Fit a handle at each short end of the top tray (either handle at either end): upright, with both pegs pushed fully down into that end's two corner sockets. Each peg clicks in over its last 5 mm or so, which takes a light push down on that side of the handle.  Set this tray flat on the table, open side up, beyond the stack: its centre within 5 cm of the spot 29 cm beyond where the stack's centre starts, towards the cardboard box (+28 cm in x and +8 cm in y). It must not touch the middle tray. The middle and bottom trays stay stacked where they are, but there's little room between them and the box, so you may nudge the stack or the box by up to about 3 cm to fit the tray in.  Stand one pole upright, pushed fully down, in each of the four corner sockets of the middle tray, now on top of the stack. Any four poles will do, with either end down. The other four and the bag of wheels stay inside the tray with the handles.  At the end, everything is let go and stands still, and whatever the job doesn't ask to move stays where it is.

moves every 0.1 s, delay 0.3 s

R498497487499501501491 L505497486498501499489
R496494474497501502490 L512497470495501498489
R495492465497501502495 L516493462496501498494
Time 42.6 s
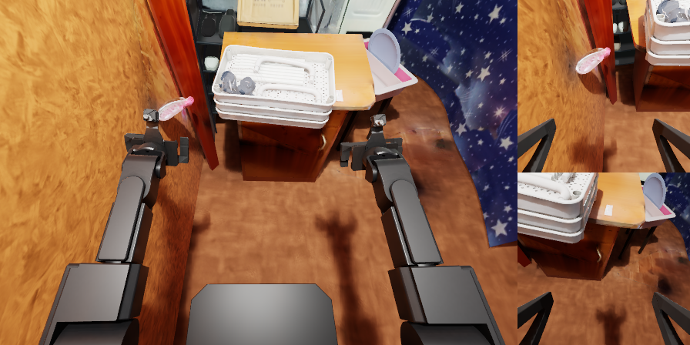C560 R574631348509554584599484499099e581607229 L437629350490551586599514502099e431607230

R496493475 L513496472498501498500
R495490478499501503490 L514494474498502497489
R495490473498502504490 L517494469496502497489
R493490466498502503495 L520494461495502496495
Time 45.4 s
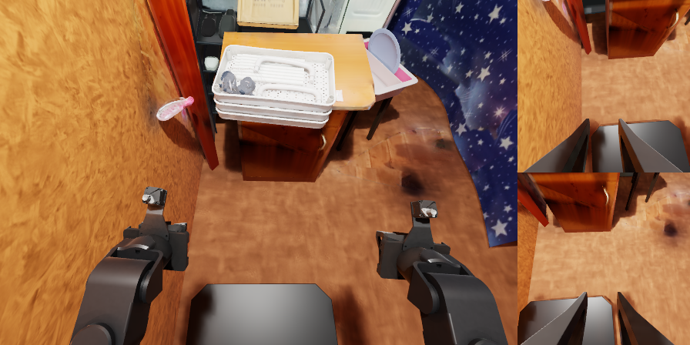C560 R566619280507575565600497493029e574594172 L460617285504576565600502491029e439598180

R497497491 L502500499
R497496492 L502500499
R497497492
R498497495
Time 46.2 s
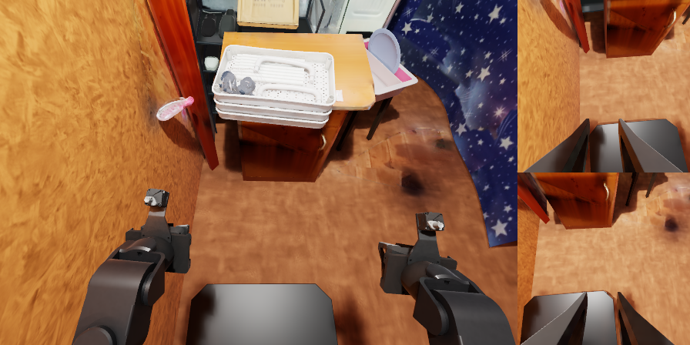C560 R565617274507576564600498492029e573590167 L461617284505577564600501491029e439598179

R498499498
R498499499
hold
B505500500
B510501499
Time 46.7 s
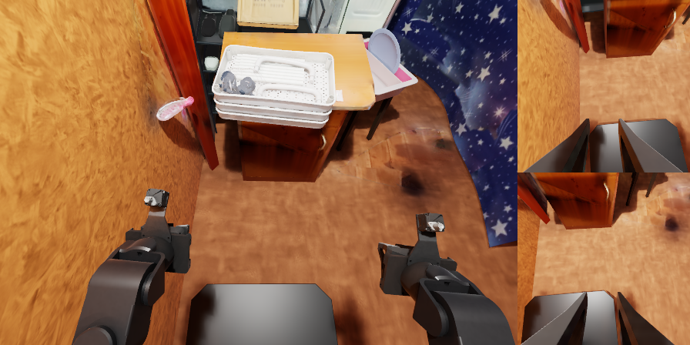C560 R565617274507576564600498491029e572590166 L461617284505577564600501491029e439598179

B515501499
B519501499
B520501499
B521501500
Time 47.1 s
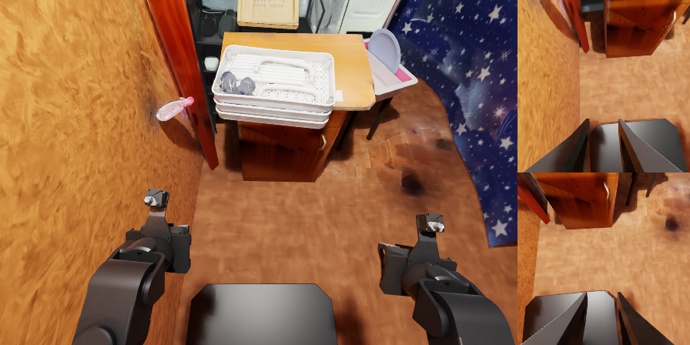C560 R564617275507576564600498491029e572590167 L461617285505577564600501491029e439598180

B521502499
B521502499
B520502499
B520502499
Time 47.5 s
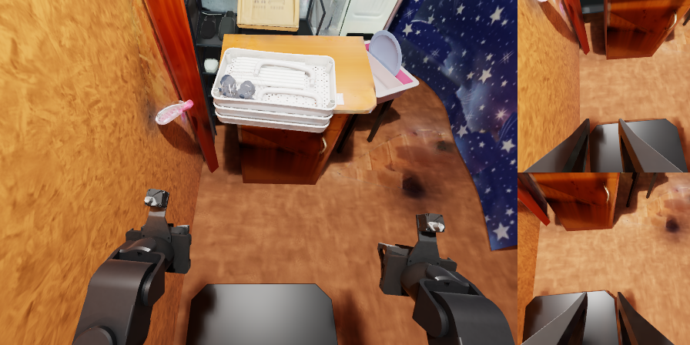C559 R564620279507576564600498491029e570593171 L461620289506577564600501490029e438601184

B520502499
B520502499
B521502499
B521502499
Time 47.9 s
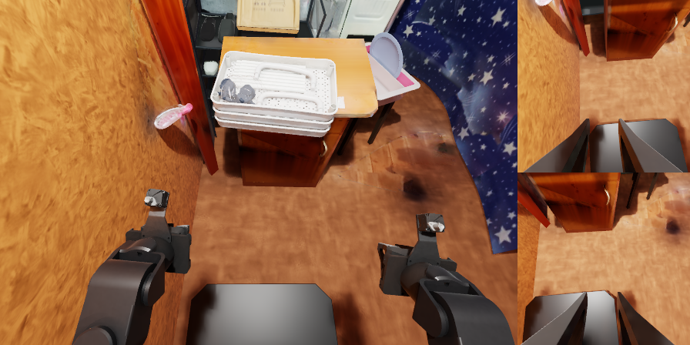C560 R566618276507576564600498491029e573591168 L463618286505577564600501490029e440599181

B521502499
B521502499
B520502499
B520502499
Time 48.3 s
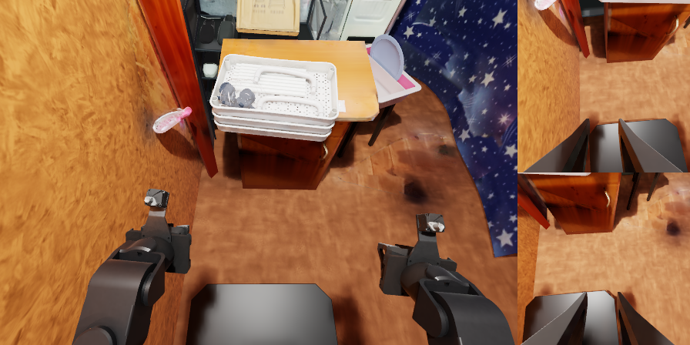C559 R564615279507576564600498491029e571587171 L461614288505577564600501491029e439595183

B520502498
B520502498
B521502499
B521503499
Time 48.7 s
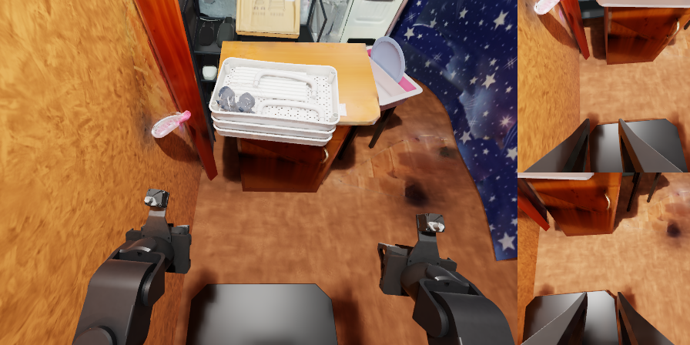C560 R564617276506576564600498492029e572589168 L461616284505577564600501492029e440598179

B521503499
B521503499
B520502498
B520502499
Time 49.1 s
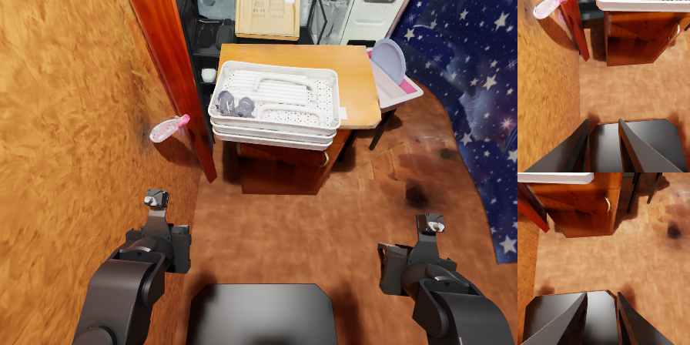C560 R565615277506576564600499492029e573587169 L462614286505577564600501492029e440595181

B520502499
B520502499
B521502499
B521502499
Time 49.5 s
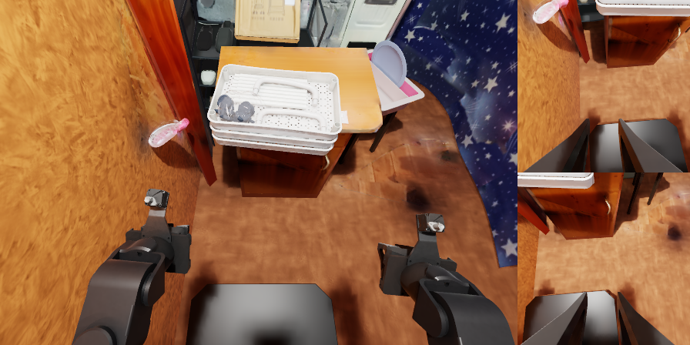C560 R566620279506576564600499493029e575593171 L463620287504577564600501492029e442601182

B521502498
B521502499
B520502499
B520502499
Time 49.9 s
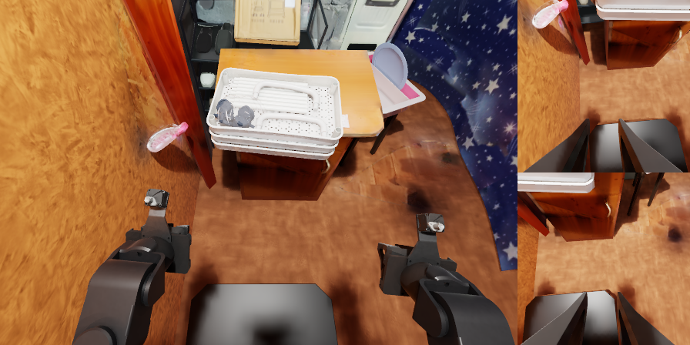C560 R564616277506576564600499492029e572589169 L461616286505577564600501492029e439597181

B520502498
B520502499
B521502499
B521502499
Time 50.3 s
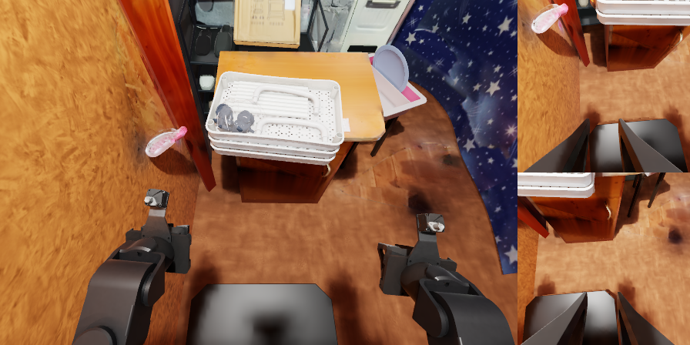C559 R565616279507576564600499492029e573589171 L462616288505577564600501491029e440597183

B521502499
B521502498
B520503498
B520503499
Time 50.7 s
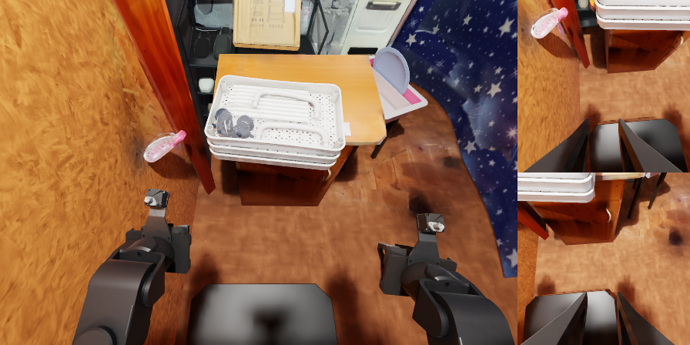C560 R565615276506576564600499492029e574588168 L462615285505577564600501492029e441596180

B520503499
B520502499
B520502499
B521502499
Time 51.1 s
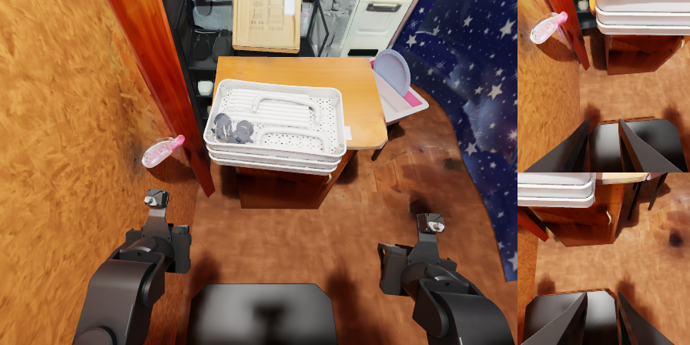C560 R566617271507576564600499491029e573589163 L463616281505577564600501491029e441597176

B521502499
B521502499
B521502499
B520502498
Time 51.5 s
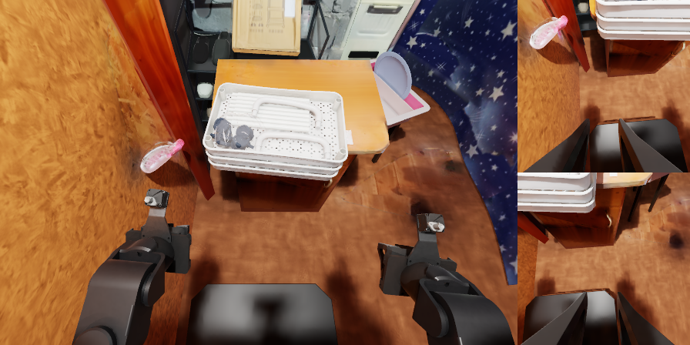C560 R565611274507576564600499491029e572584166 L463611284505577564600501491029e440592179

B520502498
B520502499
B520502499
B520502499
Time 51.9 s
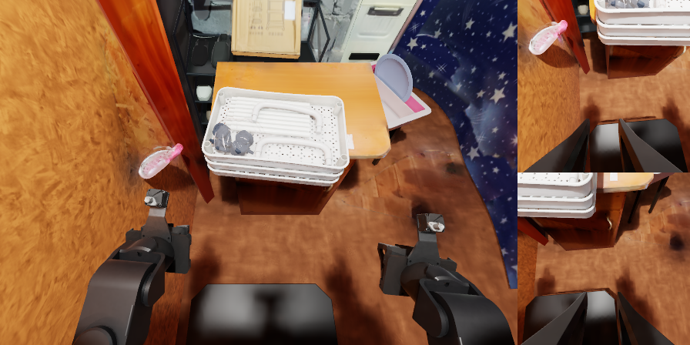C560 R561615275506576564600499492029e569587167 L458615284505577564600501492029e436596179

B521502499
B521502499
B521502498
B521502498
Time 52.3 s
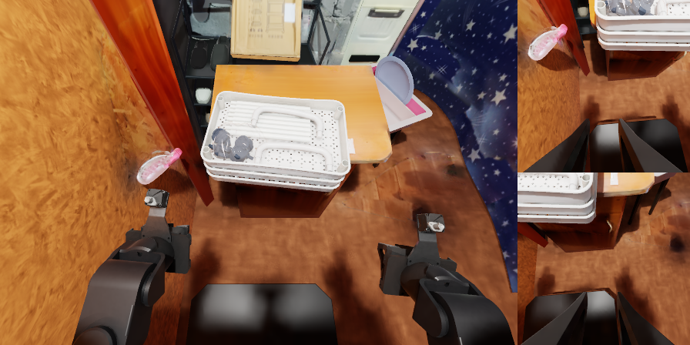C560 R565618277506576564600499493029e574590169 L462618285504577564600501492029e442599180

B520503499
B520503499
B520503499
B520502499
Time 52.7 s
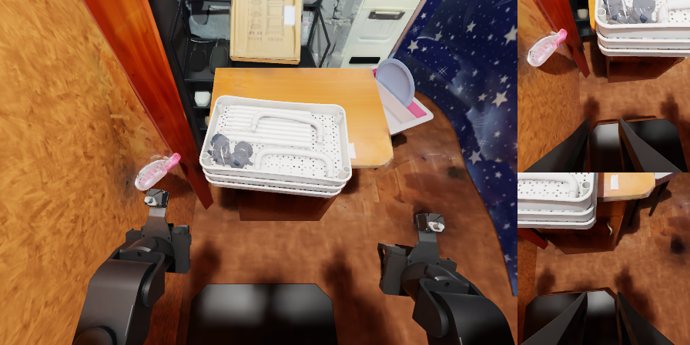C559 R564617277507576564600499491029e571589169 L461617287505577564600501491029e439598182

B521502499
B521502499
B521502498
B521502498
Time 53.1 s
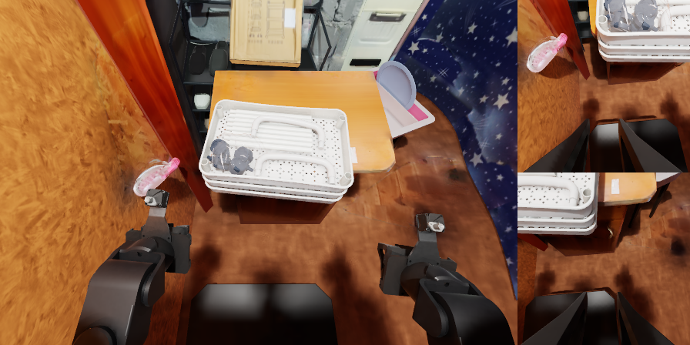C560 R565617276506576564600499492029e573590168 L462617285505577564600501491029e440598180

B520502499
B520502499
B520502499
B520502499
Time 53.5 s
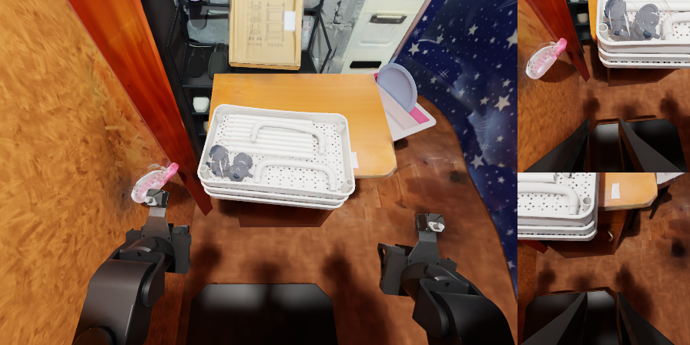C560 R563617276508576564599499490029e568590168 L460617287506577564599501489029e436598183

B520502499
B520502498
B521502499
B521502498
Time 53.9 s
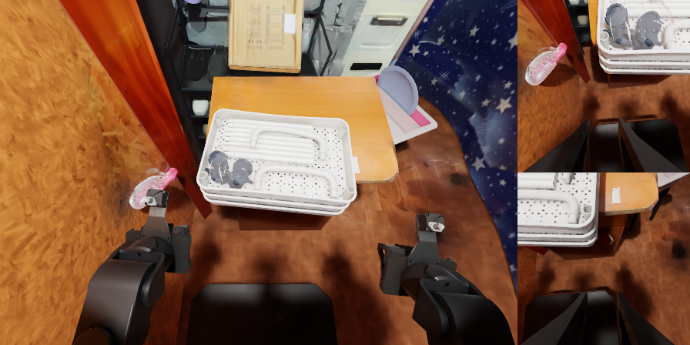C560 R560616274507576564600499491029e567589166 L457616284505577564600501491029e435597179

B521502499
B521503499
B520503499
B520503499
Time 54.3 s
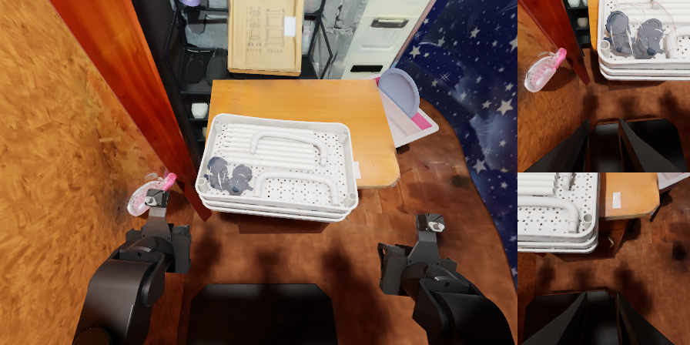C560 R567618277505576564600499494029e578590170 L464617284503577564600501494029e445599179

B520502498
B520502498
B520502498
B521502499
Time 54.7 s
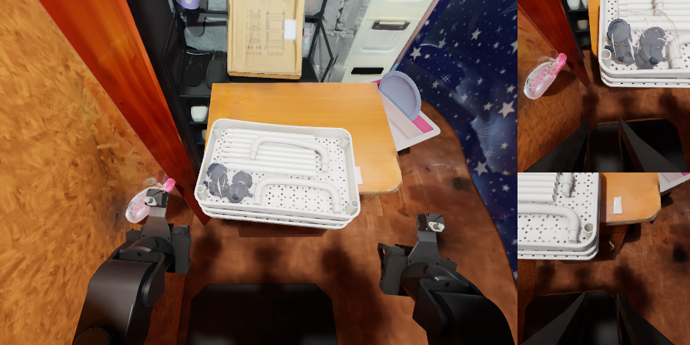C560 R566615279507576564600499491029e573588171 L463615288505577564600501491029e440596184

B521502499
B521502499
B521502499
B520502499
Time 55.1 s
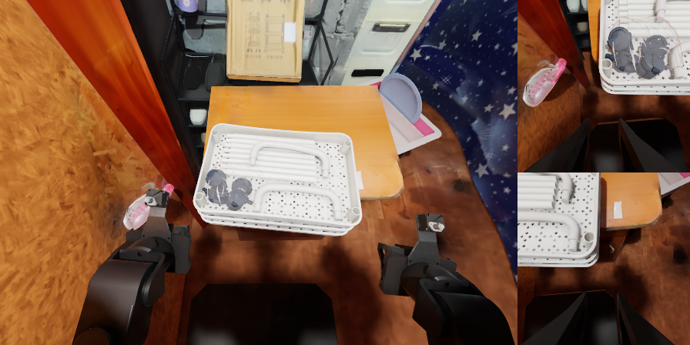C560 R562619276507576564600499490029e568591168 L459618287506577564599501490029e436599182

B520502499
B520502499
B520502499
B520502499
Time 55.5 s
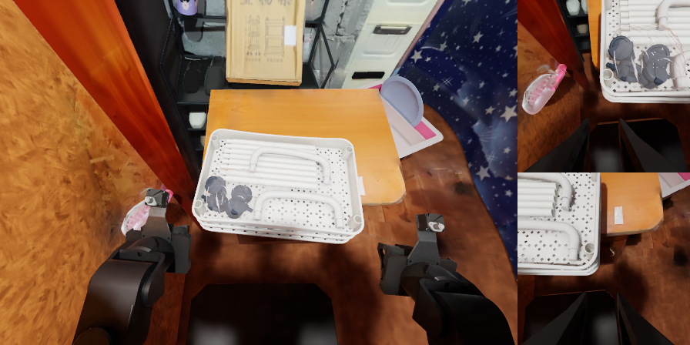C560 R564615277506576564600499492029e572588170 L461615286505577564600501491029e439596181

B520502498
B521502498
B521502499
B521502499
